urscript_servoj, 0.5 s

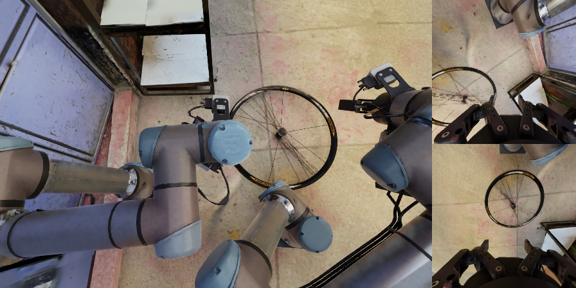R joints 44 -128 110 -94 -70 -40, 369 -365 530, 49 0 -87, 2 100 1, 88. L joints 10 -111 104 -77 -66 -52, 293 43 465, 39 16 -91, 41 85 33, 61. Camera 72 -1 1083, 28 5 -96, 6 -100 -4
servoj([0.7675, -2.2280, 1.9242, -1.6327, -1.2149, -0.6964]) # right
rq_move(0) # right
servoj([0.1709, -1.9306, 1.8104, -1.3400, -1.1496, -0.9092]) # left
rq_move(79) # left

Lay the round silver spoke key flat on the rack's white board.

servoj([0.5427, -1.8132, 2.2220, -2.2184, -1.4411, -0.0914]) # left
rq_move(82) # left
